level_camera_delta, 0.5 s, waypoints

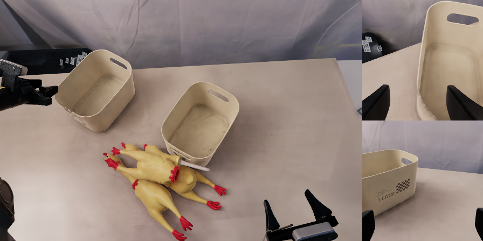R 263 704 125, -20 22 95, 97 -6 22, 100. L -411 716 467, 37 63 68, 90 -8 -42, 57. Camera 905, 0 90 44, 100 0 0

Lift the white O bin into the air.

L500501506501502496499
